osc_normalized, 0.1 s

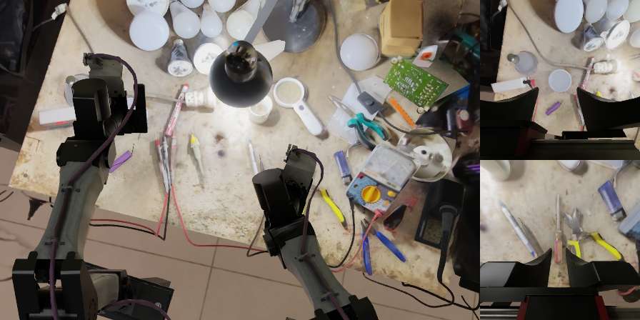R 311 -53 22, 63 -1 -78, 0 -100 1, 30. L 366 335 119, 68 19 -71, 26 -96 0, 86. Camera 122 0 1154, 20 6 -98, 29 -96 0

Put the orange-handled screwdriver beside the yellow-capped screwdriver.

[0.002, 0.002, 0.001, 0.000, 0.000, 0.000, 0.48, 0.000, 0.000, 0.000, 0.000, 0.000, 0.000, -0.99]
